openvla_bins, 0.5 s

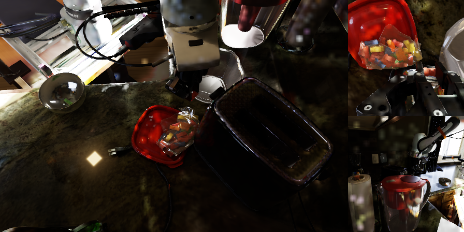R 40 -56 522, 6 48 87, 63 -70 34, 24. Camera 568, 0 -46 -89

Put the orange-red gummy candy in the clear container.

163 104 129 128 118 109 0
